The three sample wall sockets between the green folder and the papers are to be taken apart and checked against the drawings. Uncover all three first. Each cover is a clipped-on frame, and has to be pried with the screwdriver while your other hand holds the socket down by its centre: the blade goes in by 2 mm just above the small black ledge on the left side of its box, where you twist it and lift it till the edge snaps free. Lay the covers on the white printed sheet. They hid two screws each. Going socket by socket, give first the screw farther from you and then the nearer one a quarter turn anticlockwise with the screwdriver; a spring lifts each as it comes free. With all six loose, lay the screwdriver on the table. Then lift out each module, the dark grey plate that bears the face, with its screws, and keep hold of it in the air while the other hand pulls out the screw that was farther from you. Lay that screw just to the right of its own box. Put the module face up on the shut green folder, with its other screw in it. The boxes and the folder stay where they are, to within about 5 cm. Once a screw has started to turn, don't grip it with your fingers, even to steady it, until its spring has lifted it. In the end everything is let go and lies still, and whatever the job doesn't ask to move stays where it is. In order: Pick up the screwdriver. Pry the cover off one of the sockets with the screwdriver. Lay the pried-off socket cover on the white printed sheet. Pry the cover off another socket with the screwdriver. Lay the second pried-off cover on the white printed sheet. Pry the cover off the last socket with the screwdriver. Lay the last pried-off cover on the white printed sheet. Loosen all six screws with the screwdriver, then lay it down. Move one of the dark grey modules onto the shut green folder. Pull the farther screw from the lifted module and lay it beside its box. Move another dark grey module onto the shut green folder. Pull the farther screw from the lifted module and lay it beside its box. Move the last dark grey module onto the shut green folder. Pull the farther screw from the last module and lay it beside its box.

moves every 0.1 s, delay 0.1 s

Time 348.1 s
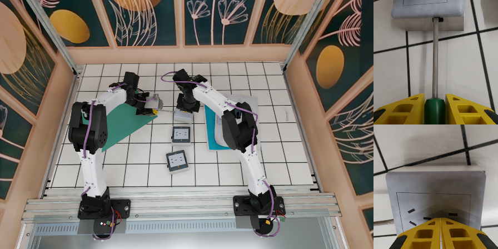C561 R501720392487598517596517478000 L467721394561578515490526404018

R509552488491500494500 L504490500521505497490
R509552488491500494500 L505487500517505496490
R509552488491500494500 L506484499513505496490
R509552488491500494500 L507481499510505495490
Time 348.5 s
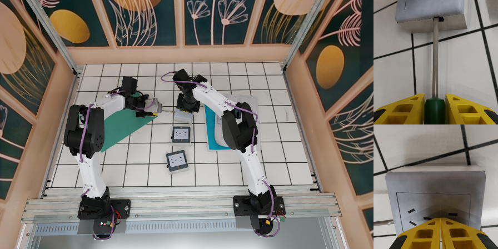C561 R501720392487598517596517478000 L467721395563574523489538408018

R509552488491500494500 L508478499509505494490
R509552488491500494500 L508479498508504494490
R509552488491500494500 L508479498508504494490
R509552488491500494500 L508479498508504494490
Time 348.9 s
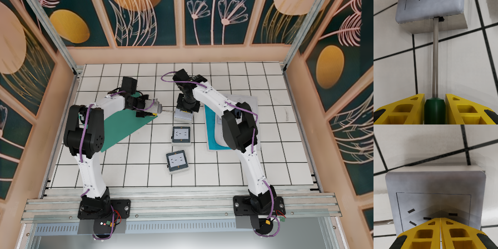C561 R501720392487598517596517478000 L467721395563574524488540409018

R509552488491500494500 L508479498508504494490
R509552488491500494500 L508479498508504494490
R509552488491500494500 L508479498508504494490
R509552488491500494500 L508479498508504494490
R509552488491500494500 L508479498508504494490
R509552488491500494500 L507477498508504494490
R509552488491500494500 L506476498508504494490
R509552488491500494500 L506476498508504494490
R509552488491500494500 L506476498508504494490
R509552488491500494500 L506476498508504494490
R509552488491500494500 L506476498508504494490
R509552488491500494500 L506476498508503494490
R509552488491500494500 L506476498508503494490
R509552488491500494500 L506476498508503494490
R509552488491500494500 L506476498507503494490
R509552488491500494500 L507477500506503495490
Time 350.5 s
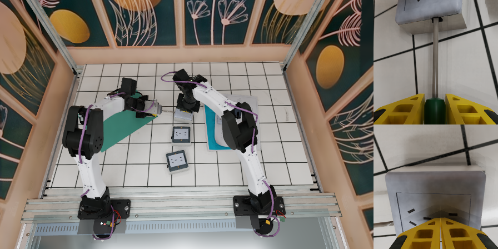C561 R501720392487598518596517478000 L467721394564573526488542410018

R509552488491500494500 L507480502505503495490
R509552488491500494500 L500492505503500499490
R509552488491500494500 L487511508500495505490
R509552488491500494500 L485518508498494507490
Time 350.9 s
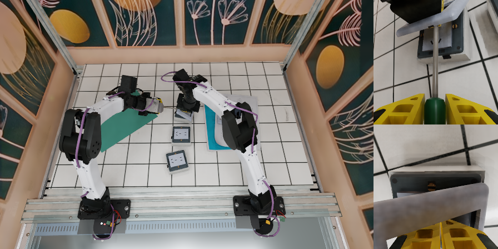C561 R501720392487598518596517478000 L473711392573563525486550415018

R509552488491500494500 L485518508498494507490
R509552488491500494500 L486518507497495507490
R509552488491500494500 L488517506497495506490
R509552488491500494500 L492515504498497505490
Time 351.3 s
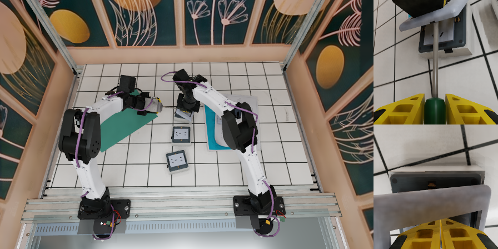C561 R501720392487598518596517478000 L471712393572565527487550414018

R509552488491500494500 L496510502498498504490
R509552488491500494500 L498504501
R509552488491500494500
R509552488491500494500
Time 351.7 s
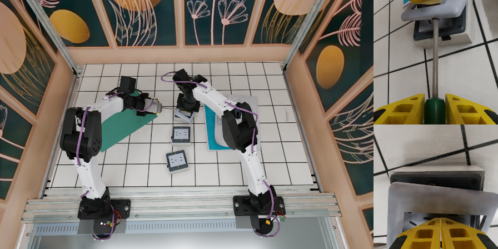C561 R501720392487598518596517478000 L469715394568568528487548413018

R509552488491500494500 L501500497
R509552488491500494500 L501501497
R509552488491500494500 L501501497
R509552488491500494500 L501501497
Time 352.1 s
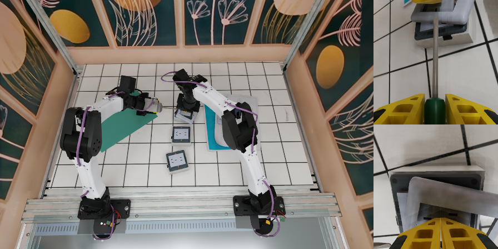C561 R501720392487598518596517478000 L469715395568568528487548413018

R509552488491500494500 L501500498
R509552488491500494500
R509552488491500494500
R507539491493500495500 L493498501497499501490
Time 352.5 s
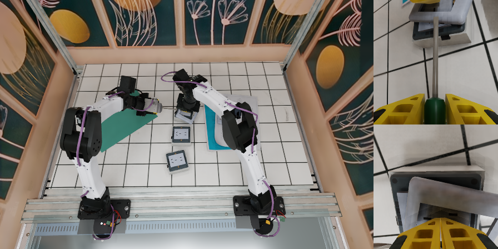C561 R501720392487598518596517478000 L469715394568568527487547413018

R504526494495500497500 L485496502494498502490
R502513497498500498500 L472493504488496504490
R500501500500500500500 L461492503483495506490
R500491500 L456493500479494507490
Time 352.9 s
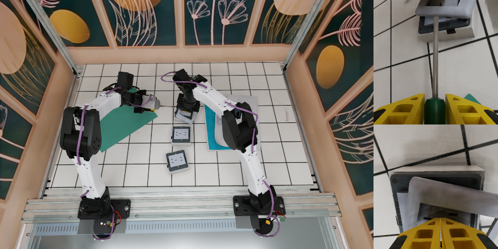C561 R501720392487598518596517478000 L465712397566571525488543411018

R500482500 L455496493476494509490
R500477501505502497500 L469503486479496507490
R501478500509505493500 L483508481484498505490
R504480498512507490500 L494511480488500503490
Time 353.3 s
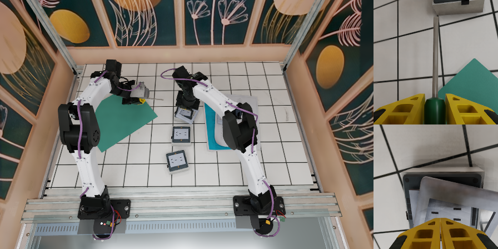C561 R500716393487597520596517478000 L452707401560577520492530405018

R505474500516508489500 L497509485492500502490
R506473493520510487521 L498507490494500501490
R507473486523511486521 L498506493496500501490
R504473482526512487535 L499505494497500501490
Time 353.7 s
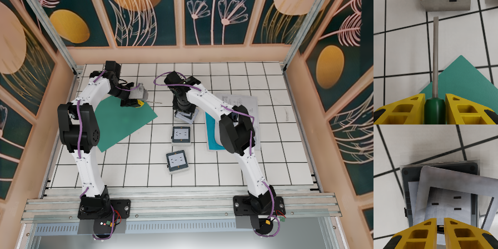C561 R499716389501596528596507474013 L451709398559579515492524403018

R500473487528512489522 L500504496
R502474496525511493512 L500503498
R508478508525511493522 L500503498
R512481515524511493521 L500502498
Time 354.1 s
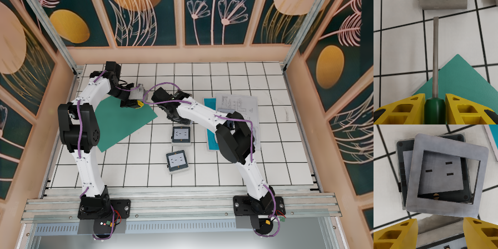C561 R497715381515589543595498470046 L451709397559580514492523403018

R513483518525511492533 L500502498
R512485518525511491522 L500502498
R509489513520508493512 L500502499
R509495512514505495510
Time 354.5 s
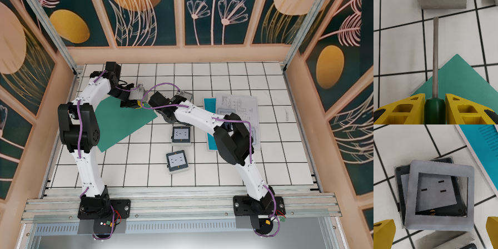C561 R499712384525579556592498462083 L451710397558580513492522403018

R510502511509504496510
R510505512507503497506
R510507512506503497500
R510508511505502497500
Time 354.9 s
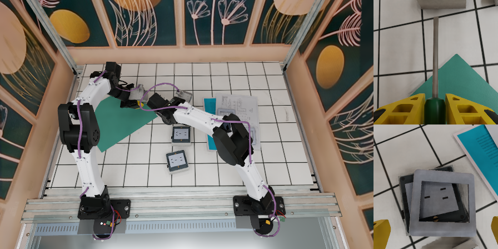C561 R499711386527575560592500460092 L451710397558580513492522403018

R511507509504502496500
R511506508504502496500
R511505508504502496500
R511505508504502496500
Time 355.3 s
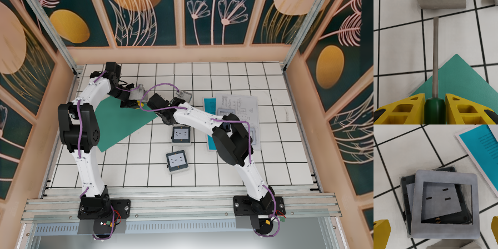C561 R498712386526575561592501460092 L451710397558580513492522403018

R512505507504502496500
R510504506503502496500
R506501505502501497500
R501499503
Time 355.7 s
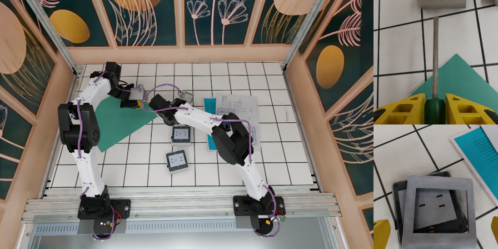C561 R501714388529573562591499458092 L451710397558580513492522403018

R500498501
R499498500
R499498500
R499498500
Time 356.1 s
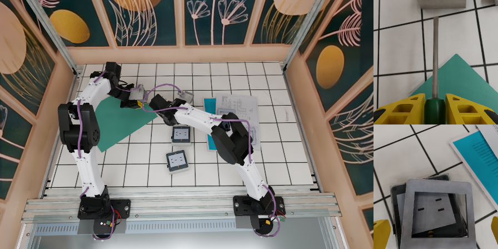C561 R501714388531571563591498458092 L451710397558580513492522403018

R499498500
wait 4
R498498500
R498498500
R498498500
hold
hold
hold
R501503502496500507500
R503507504492501513500
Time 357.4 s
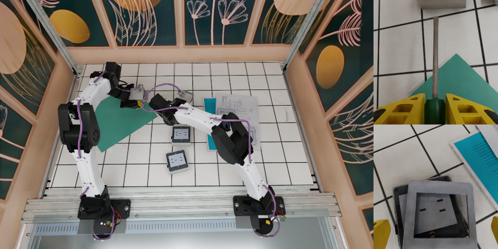C561 R501713388530572563591499458092 L451710397558580513492522403018

R505510506489501518500
R506509506487501521500
R502509502488499520500
R498506498490498518500
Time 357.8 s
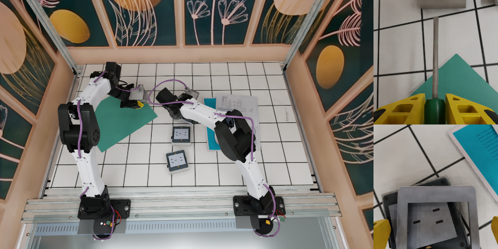C561 R504718392523581554589505454092 L451710397558580513492522403018

R494502496493497515500
R493496496496497512500
R494495497498497510500
R496497496499498507500
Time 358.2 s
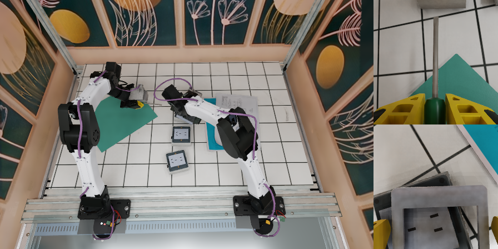C561 R504721392515587548588511454092 L451710397558580513492522403018

R498500496500498506500
R498501496500498505500
R499500495499498504500
R499500495498498503500
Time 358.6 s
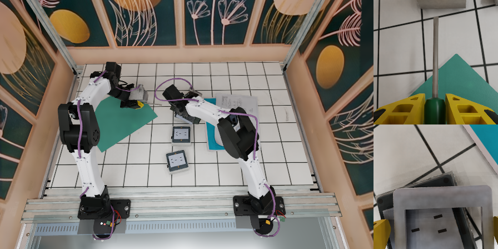C561 R503722393512587549588514454092 L451710397558580513492522403018

R500499494498498503500
R500499494498498503500
R500499494498498503500
R500499494498498503500
R500499494498499502500
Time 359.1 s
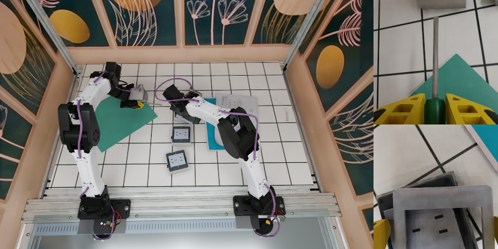C561 R503722393511587549588515454092 L451710397558580513492522403018

R500499495
R500499496
R501499497
R501498498
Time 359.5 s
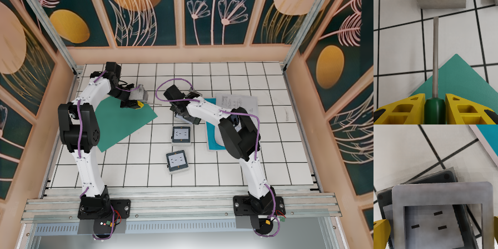C561 R503722392509588548588516455092 L451710397558580513492522403018

R501498499
hold
R501498500
hold
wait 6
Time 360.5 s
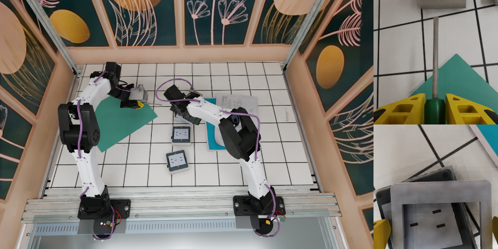C561 R503722391509588547588516455092 L451710397558580513492522403018

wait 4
R500499501501500500495
R500499501501500500495
R500499501501500500492
R500500501501500500492
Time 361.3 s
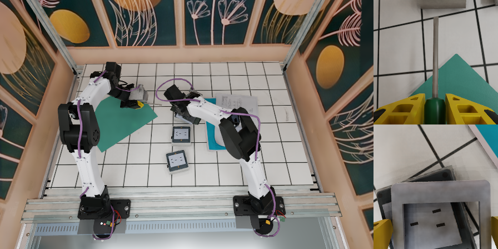C561 R503722391509588547588516455088 L451710397558580513492522403018

R500501501500500500492
R500501501500500500492
R500501501500500500495
R500501501500500500506
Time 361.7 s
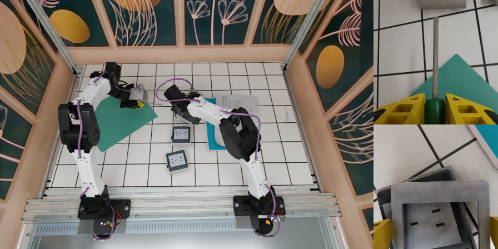C561 R503721391509588547588516455086 L451710397558580513492522403018

R500491501
R500481500
R509467503500498500500
R517453506500497500500
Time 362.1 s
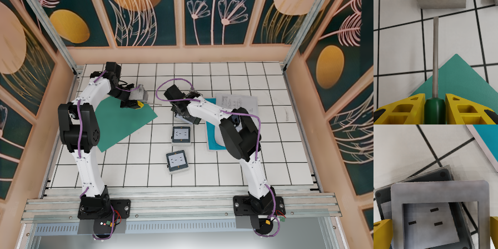C561 R504721391509588546588514455086 L451710397558580513492522403018

R530459511500495500500
R538472513500494499500
R542491511497492498500
R528505503495492498500
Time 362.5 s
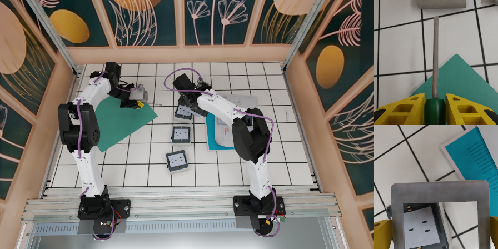C561 R514708394510587549589514456086 L451710397558580513492522403018

R523510504495490499500
R523507507497489501500
R530503511498488502500
R521497513500491503500
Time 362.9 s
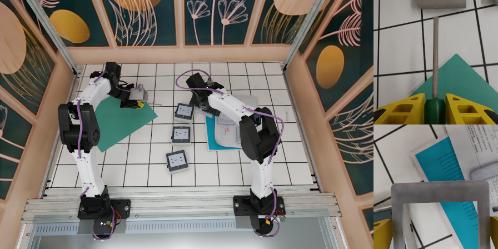C561 R527712394513589543592506461086 L451710397558580513492522403018

R521496515501490503500
R520499514501489503500
R527502513500488503500
R520500513501491503500
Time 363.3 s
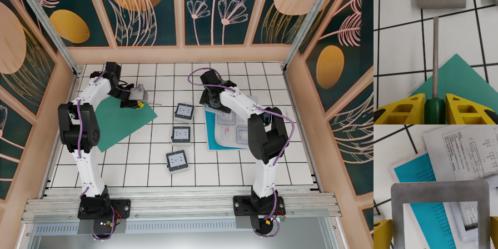C561 R539713397512590542594503466086 L451710397558580513492522403018

R521499514501490503500
R521499515501489503500
R528500515501488503500
R521499514502490503500
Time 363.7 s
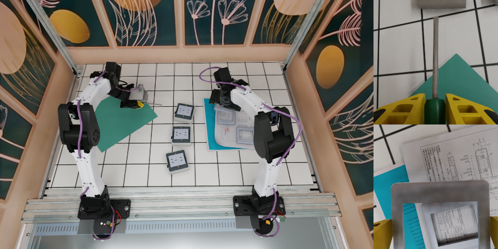C561 R548713399511591540596502471086 L451710397558580513492522403018

R522499514502490502500
R521498515502488502500
R527499516501487503500
R521499515502490503500
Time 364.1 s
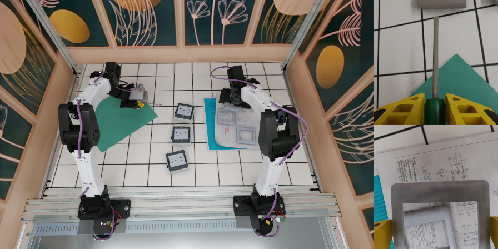C561 R559714401510592539597499476086 L451710397558580513492522403018

R522501516502490503500
R521504518502489502500
R524506519502488503500
R522516520502490503500
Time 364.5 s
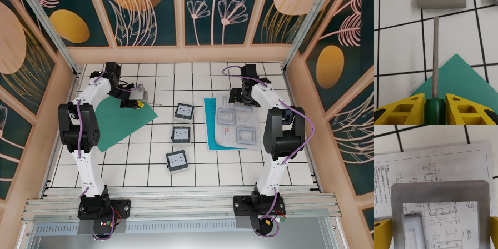C561 R572714402509592538598497482086 L451710397558580513492522403018

R513525520502491503500
R501531519502492503500
R496529515501493504500
R493529512501495504500
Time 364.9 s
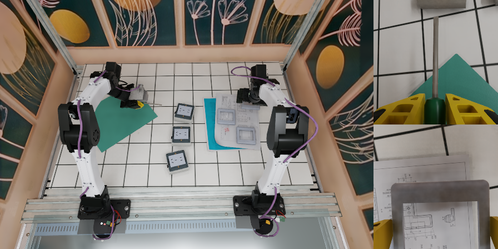C561 R578717404509592539599496485086 L451710397558580513492522403018

R492528510501495505500
R493529510501496505500
R493529509500497505500
R493526509501497505500
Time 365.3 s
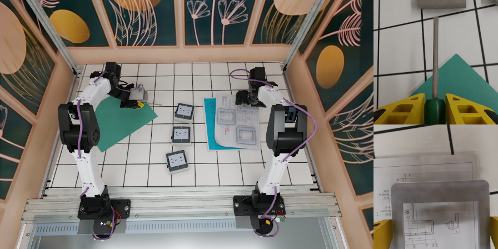C561 R577721405508591539599496488086 L451710397558580513492522403018

R493525509501497505500
R493525508500497504500
R493526508500497504500
R493524507500497504500
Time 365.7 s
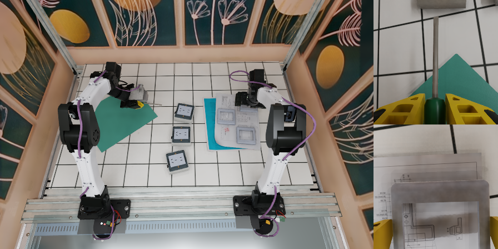C561 R577723405508591540599496488086 L451710397558580513492522403018

R493522507500497505500
R493519507500497505500
R493518507500497505500
R493518507500497504500
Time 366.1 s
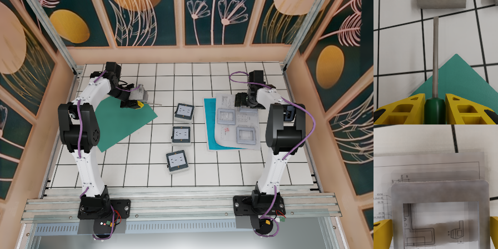C561 R577725405508591540599496488086 L451710397558580513492522403018

R494518506500497504500
R495515505499498504500
R496508503500499503500
R498502503
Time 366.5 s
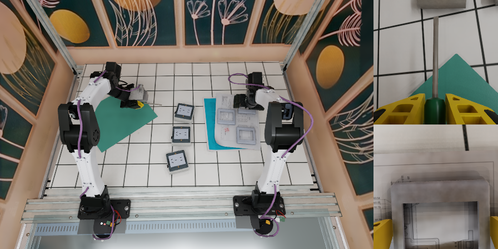C561 R576729406505592540599499489086 L451710397558580513492522403018

hold
hold
hold
hold
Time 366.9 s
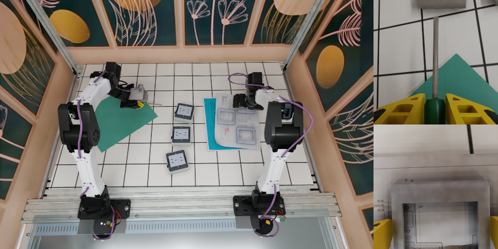C561 R575729407504591540599500490086 L451710397558580513492522403018

R501500499500500500514 L501485500496496494490
R501500499500500500508 L501469499492492488490
R501500499499500500506 L502470499493492489490
R498480500500500500500 L503468496489490485490
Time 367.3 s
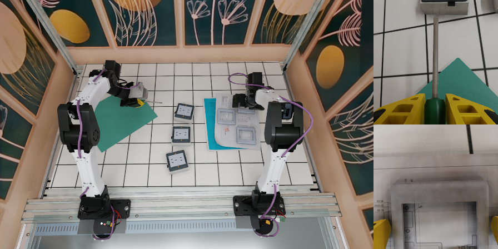C561 R576729407504591541599500490092 L452706398561578514495521402018

R494460500501500499500 L504470491486488483490
R480455500505501499500 L507469490486488482490
R467452502509502498500 L508472491487488482490
R457453501512502498500 L509472491489489483490
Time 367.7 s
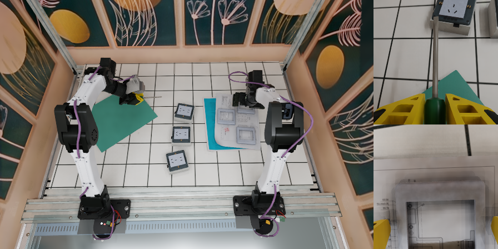C561 R574726407504591541599500490092 L452701397569571513508511401018

R467462499510503498500 L507476491492492486490
R471469496511505499495 L507477491493492487490
R472472496513506499495 L507476492495491486490
R466469497516507499495 L508474492496490485490
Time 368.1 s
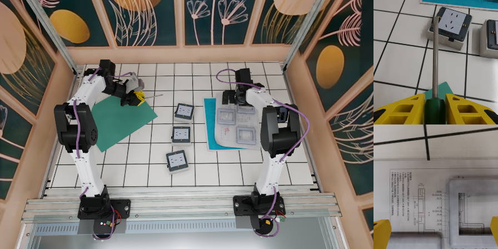C561 R561720406503589546600501492090 L454700395576564510517496401018

R469466501516505500500 L506474496499492488490
R468462502519506502495 L507473499500491487490
R470461500520507503495 L507474499500491487490
R466461496521508504500 L508476496498490485490
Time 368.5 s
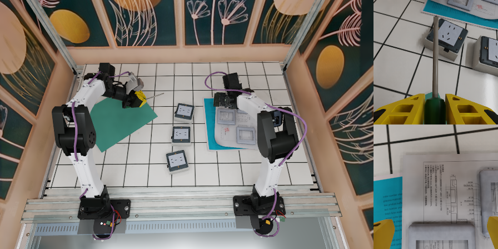C561 R550718403504584554599502490083 L457699392581557513526485404018

R470463499518506503500 L507474499500492488490
R470461498519506505500 L507473500500492487490
R472460495519507507500 L508473499500492486490
R467459490520508508500 L509474496499491485490
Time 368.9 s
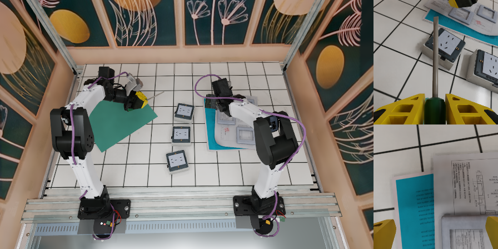C561 R540715401502578562599506490082 L458699391584551516532477408018

R472461493518506507500 L508474498501493488490
R472460492519507509495 L509472500502493487490
R475460489519508511495 L509472500502493486490
R471458484520508513494 L510474497500492485490
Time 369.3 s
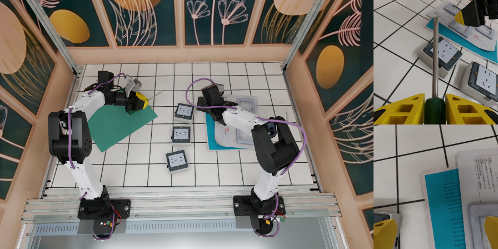C561 R529711396499571571598513488078 L460698390588543522538466414018

R474459488518506511500 L509473499502494488490
R475458487519506513494 L511471500502494488490
R477459484519507515500 L511470499502493487490
R474458477519507517500 L512471496501492485490
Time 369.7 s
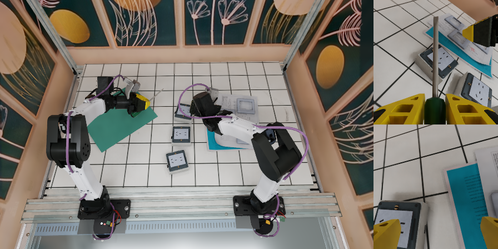C561 R520707390494564577597522490072 L461698389589537526542457420018

R480460484516506514500 L510472498503494488490
R482458484516507517500 L510469500504494487490
R483459481516507519500 L510468500504493487490
R482460475516507519500 L510469496503492486490
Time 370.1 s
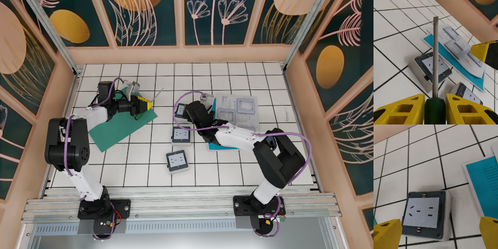C561 R512703384488555583594533491071 L464698387590530532543447427018

R478458469516505522495 L511468496502491485490
R480456469516506524495 L511467498502489484490
R487459473514506524495 L509466501503488486490
R488459471514506526494 L508466502503486485490
